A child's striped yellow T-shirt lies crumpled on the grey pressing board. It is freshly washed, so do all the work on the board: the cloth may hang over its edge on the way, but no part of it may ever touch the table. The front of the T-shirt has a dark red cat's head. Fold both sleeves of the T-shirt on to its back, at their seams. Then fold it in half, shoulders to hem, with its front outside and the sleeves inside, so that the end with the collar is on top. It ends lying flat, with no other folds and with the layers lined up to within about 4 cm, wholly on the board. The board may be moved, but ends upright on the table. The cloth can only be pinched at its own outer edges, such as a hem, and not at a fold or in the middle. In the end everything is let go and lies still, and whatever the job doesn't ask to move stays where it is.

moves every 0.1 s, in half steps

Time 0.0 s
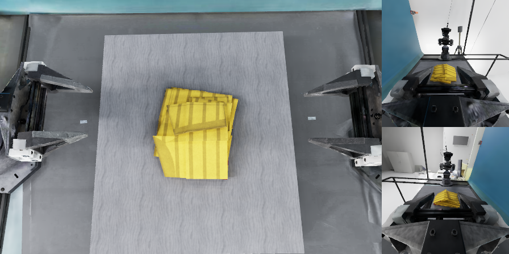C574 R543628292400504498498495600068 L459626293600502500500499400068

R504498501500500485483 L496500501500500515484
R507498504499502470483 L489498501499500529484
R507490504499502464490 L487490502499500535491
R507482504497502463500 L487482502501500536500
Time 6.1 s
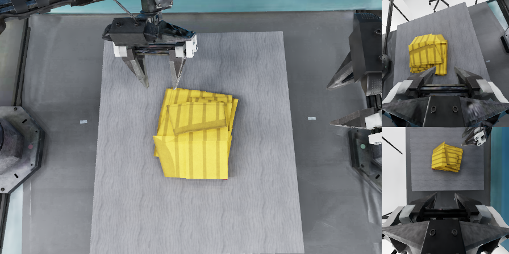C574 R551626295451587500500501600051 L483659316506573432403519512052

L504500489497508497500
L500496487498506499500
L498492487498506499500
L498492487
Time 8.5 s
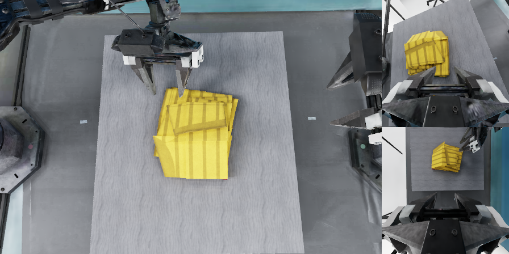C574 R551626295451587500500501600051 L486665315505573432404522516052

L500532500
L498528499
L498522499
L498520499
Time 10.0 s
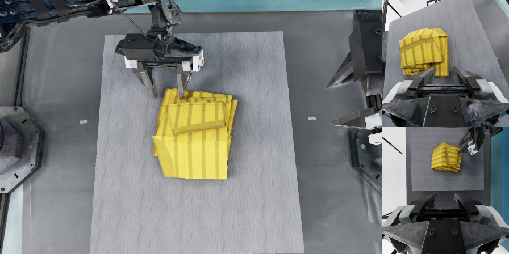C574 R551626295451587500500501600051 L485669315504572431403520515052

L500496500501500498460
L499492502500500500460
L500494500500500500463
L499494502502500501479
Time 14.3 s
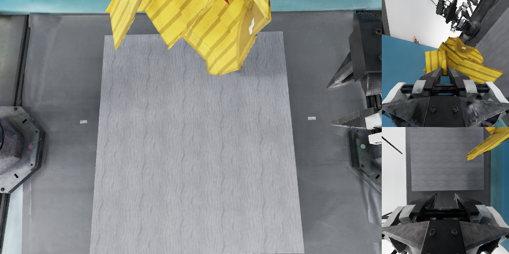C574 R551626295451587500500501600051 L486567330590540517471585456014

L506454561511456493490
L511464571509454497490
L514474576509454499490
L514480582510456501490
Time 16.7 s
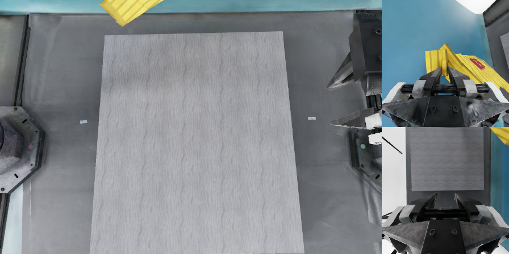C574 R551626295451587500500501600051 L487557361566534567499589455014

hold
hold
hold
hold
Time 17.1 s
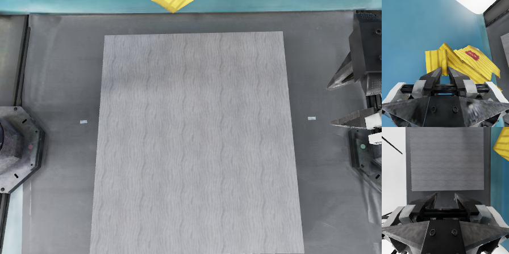C574 R551626295451587500500501600051 L487557361566534567499589455014

hold
hold
hold
hold
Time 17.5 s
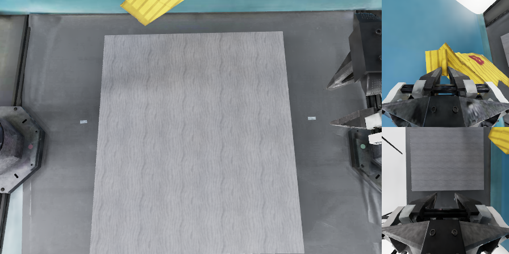C574 R551626295451587500500501600051 L487557361566534567499589455014

hold
hold
hold
hold
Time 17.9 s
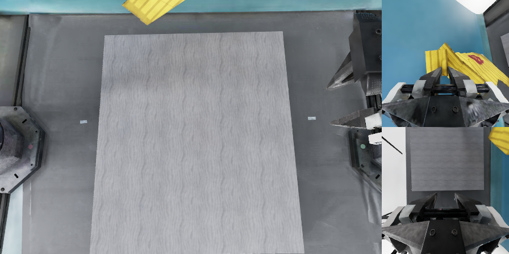C574 R551626295451587500500501600051 L487557361566534567499589455014

hold
hold
hold
hold
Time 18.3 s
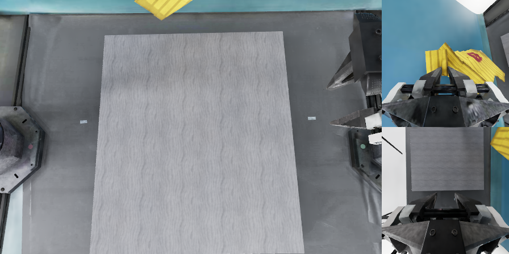C574 R551626295451587500500501600051 L487557361566534567499589455014

hold
hold
hold
hold
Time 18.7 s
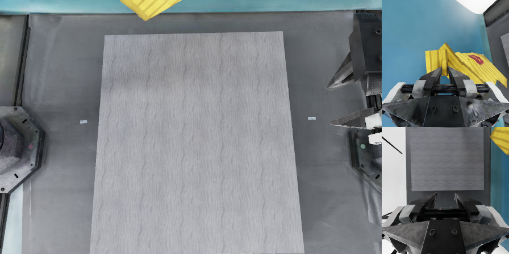C574 R551626295451587500500501600051 L487557361566534567499589455014

hold
hold
hold
hold
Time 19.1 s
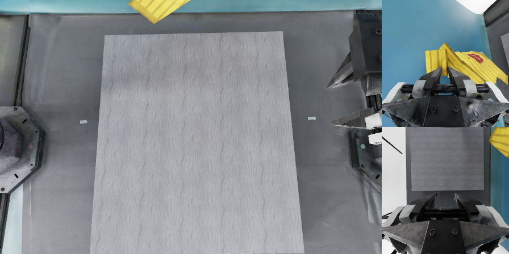C574 R551626295451587500500501600051 L487557361566534567499589455014

hold
hold
hold
hold
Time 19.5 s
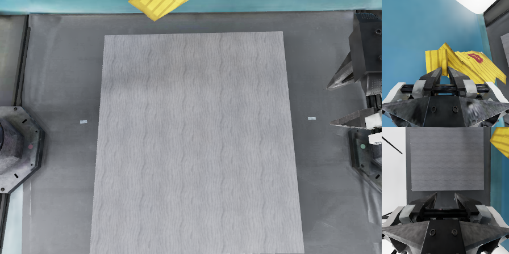C574 R551626295451587500500501600051 L487557361566534567499589455014

hold
hold
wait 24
L491504510500516500490
L478500518501532498490
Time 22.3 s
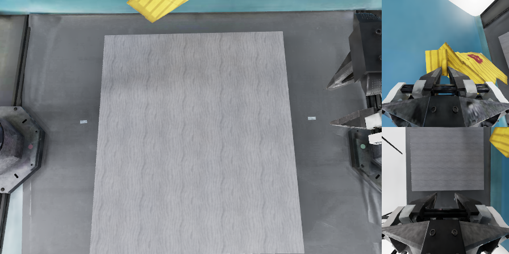C574 R551626295451587500500501600051 L488558361570535562494589455014

L460498527501538498490
L452494525497540495490
L451516508495532494490
L449540497495522494490
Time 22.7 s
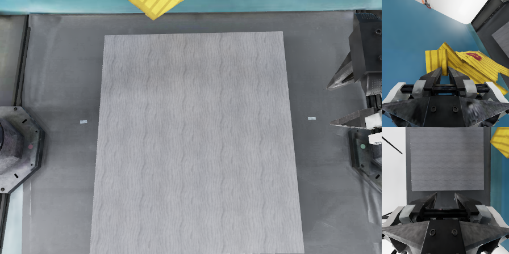C574 R551626295451587500500501600051 L479561367581535547485589458014

L456542486495514494490
L465550477495508494490
L475564471495504496490
L481568467494504498490
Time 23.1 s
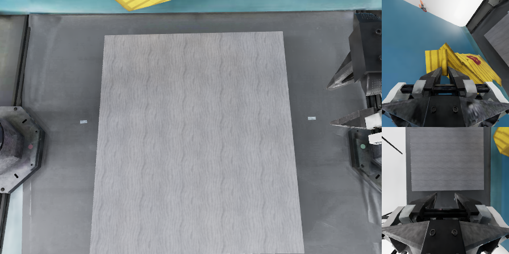C574 R551626295451587500500501600051 L473571364583535543484589457014

L491548447494502498490
L497526428494500500490
L508514408494500500490
L508508433
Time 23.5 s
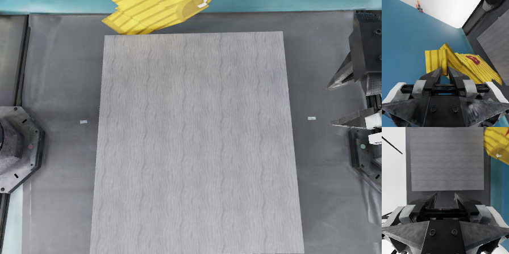C574 R551626295451587500500501600051 L472575353583537543485587454013

L508510435496502501490
L505512430496498501490
L510512413496500501490
L510506436
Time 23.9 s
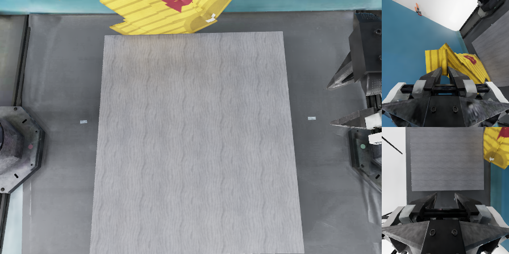C574 R551626295451587500500501600051 L472576342582538543486586451014

L508514440497500503490
L508522435492496504490
L512524414492500504490
L509518438
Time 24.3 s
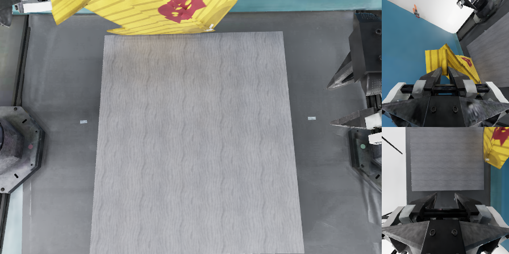C574 R551626295451587500500501600051 L473578330581540543487584447014

L511524445496500505490
L517532440492494506490
L524540422492496506490
L520532441496500507490
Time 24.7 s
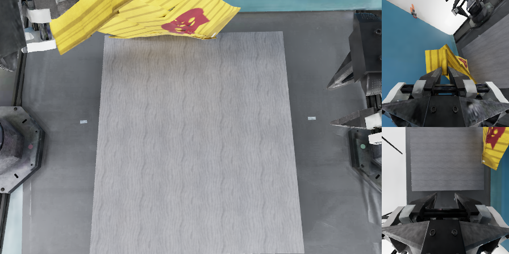C574 R551626295451587500500501600051 L475581320580543543488581442013

L526540451495500509490
L533548449491496508490
L539554437489496507490
L531544449495498509490
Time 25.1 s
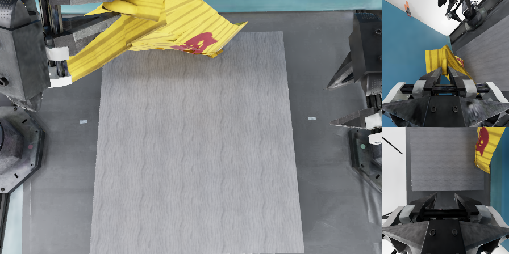C574 R551626295451587500500501600051 L479586311578547543489577437013

L525540460498498508490
L525538468496498507490
L525536466496498507490
L522532469496498505490
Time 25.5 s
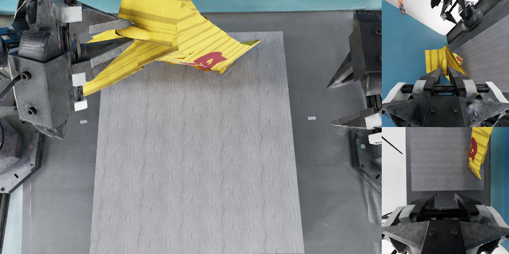C574 R551626295451587500500501600051 L481591307576549543489574434013

L519526474
L515520479499500504490
L514522481
L514520481499500504490
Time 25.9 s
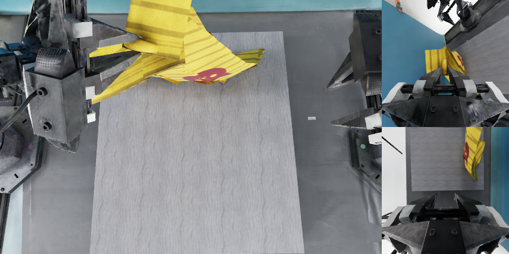C574 R551626295451587500500501600051 L483593303575551542489572432013

L512518481
L512518481499500504490
L509514484
L507512490
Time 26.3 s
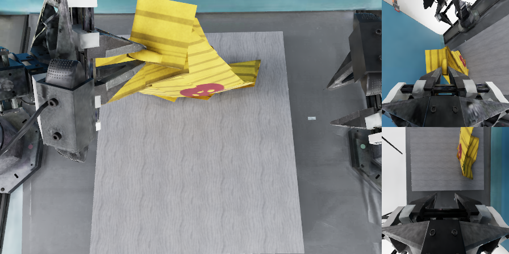C574 R551626295451587500500501600051 L484595302574553542489571431013

L506506494
L506506494
L506506494
L506504494
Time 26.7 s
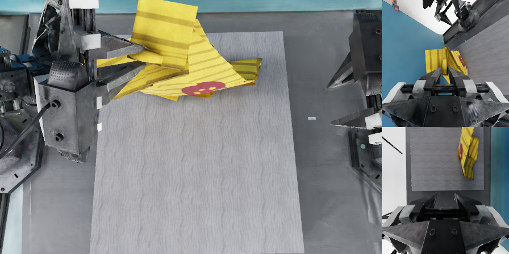C574 R551626295451587500500501600051 L485596301574553542488571431013

L506504495
hold
hold
hold
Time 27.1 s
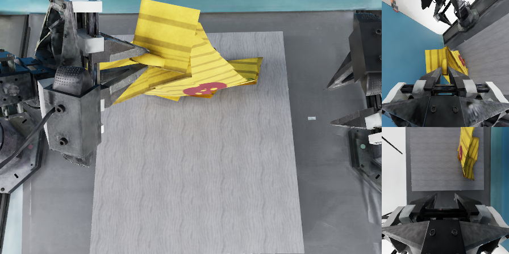C574 R551626295451587500500501600051 L485596301574553542488572431013

hold
hold
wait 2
L503510478485502502490
L506522456467502504490
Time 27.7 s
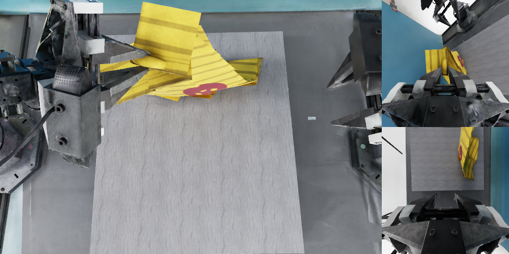C574 R551626295451587500500501600051 L486597299574555539487568428013

L508534440458504508490
L508540435455506509490
L509542432453506508490
L509546430453504508490
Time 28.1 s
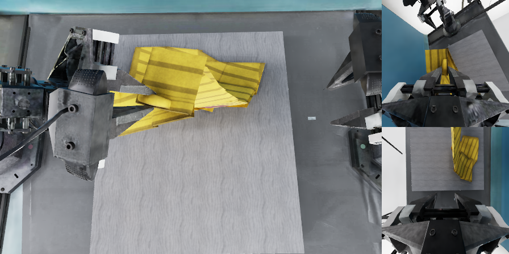C574 R551626295451587500500501600051 L487604288571567521483545412013

L512548428455506509490
L510550428455506509490
L505538449470504508490
L504544453472504508490
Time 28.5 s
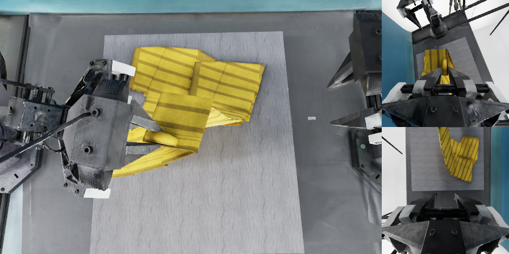C574 R551626295451587500500501600051 L489610277569572503480523405013

L505554443470506509490
L503552449472504510490
L504556447474504509490
L503562442475504507490
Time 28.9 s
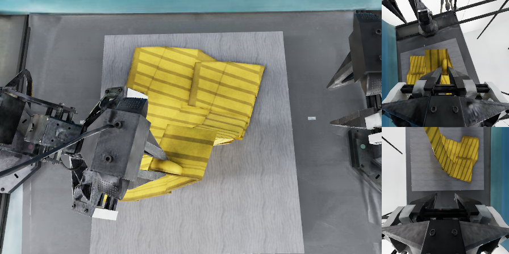C574 R551626295451587500500501600051 L490617268566574490478506403013

L505570437477504507490
L502550454484504505490
L501552456486504506490
L502562454484502505490
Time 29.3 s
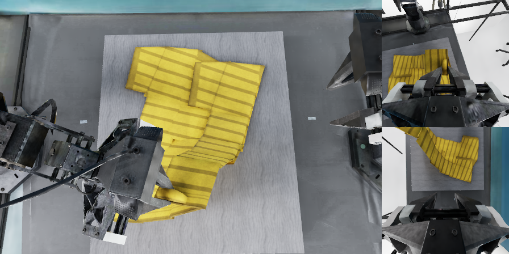C574 R551626295451587500500501600051 L492626260564574481477495403013

L502574446483502507490
L499556458488504505490
L499556462494504505490
L500564460
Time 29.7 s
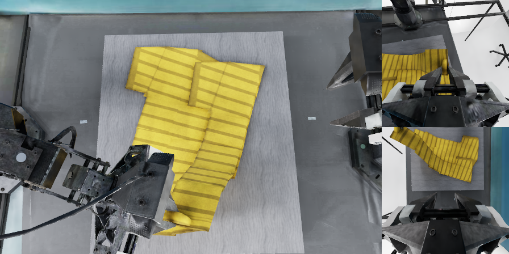C574 R551626295451587500500501600051 L493636252563574476477489403013

L500574454
L497556463
L497558470504504499490
L499568468506504500490
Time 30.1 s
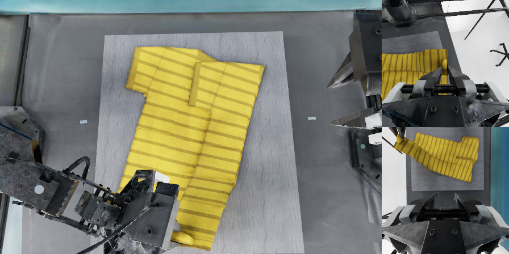C574 R551626295451587500500501600051 L494646245562574476476489404013

L500576466506504500490
L496574465511504499490
L496566474511502497490
L495556482511504497490
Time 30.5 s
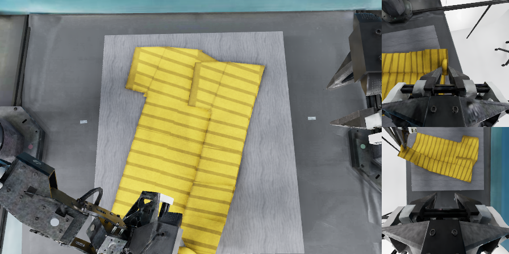C574 R551626295451587500500501600051 L494657239563575479476494403013

L494538492509504499490
L493532496511502499490
L494532498511502499490
L493532496513502500490
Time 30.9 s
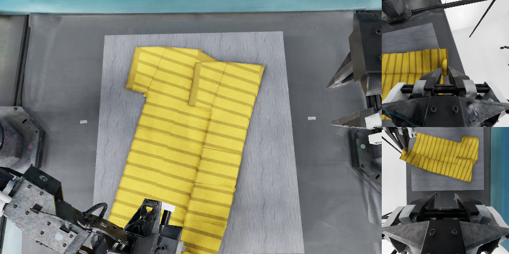C574 R551626295451587500500501600051 L495662238565574483475499403013

L492530498511502499490
L492524498508502500490
L494524500508502500490
L492524500508502500490
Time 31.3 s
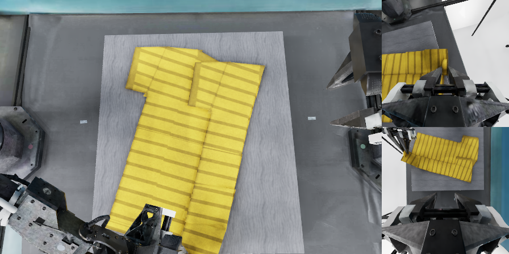C574 R551626295451587500500501600051 L495665237565574486475504403013

L492522500508502500490
L491516501508502500490
L491512503
L492508506
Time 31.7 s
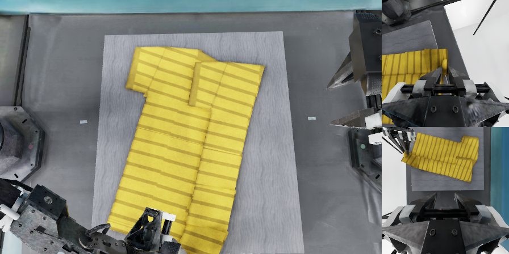C574 R551626295451587500500501600051 L495667236566574488475507404013

L491508508
L490506505
L490506505
L494504506
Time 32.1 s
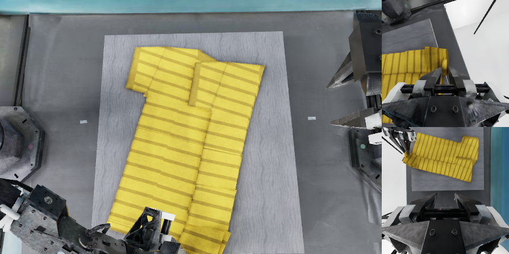C574 R551626295451587500500501600051 L495667237565575489475508404013

L495500503
L497500503
L497498501
hold
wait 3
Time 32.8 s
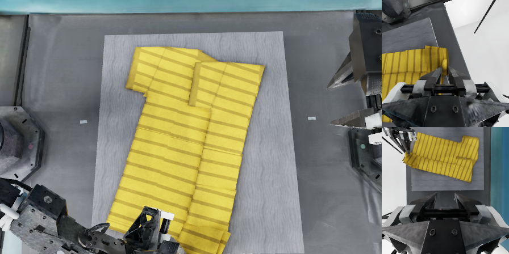C574 R551626295451587500500501600051 L494668237565575489474508404013

hold
hold
hold
hold
L499498502500500500539
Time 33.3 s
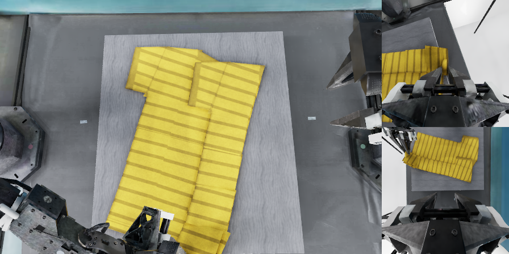C574 R551626295451587500500501600051 L494668237565575489474508404017

L498498499498500499539
L502498501498500499530
L503496499498500499510
L503494499
